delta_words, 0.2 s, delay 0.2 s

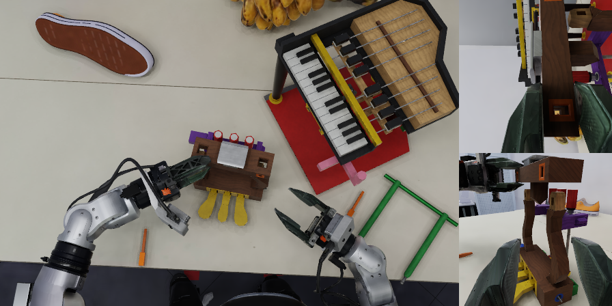R 102 803 168, -81 -17 57, 58 0 82, 42. L -38 743 223, 90 2 44, -2 100 -1, 22. Camera 933, 0 95 31, 100 0 0

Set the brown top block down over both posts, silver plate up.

R right 0 open 1 L left 5 down 2 away 4 tipaway 1 ccw 1 tipright 1 close 22
